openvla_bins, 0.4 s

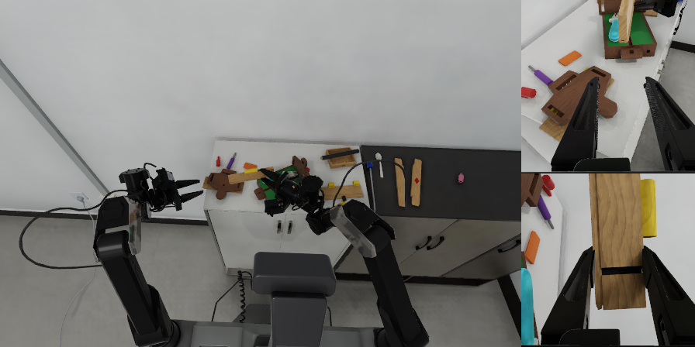R 9 5 954, -80 -49 35, 2 -60 -80, 38. L -198 43 922, 90 -24 36, 40 78 -48, 37. Camera 927, 0 -56 -83

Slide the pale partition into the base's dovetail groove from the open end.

104 131 130 137 130 108 0 134 127 130 129 128 129 88
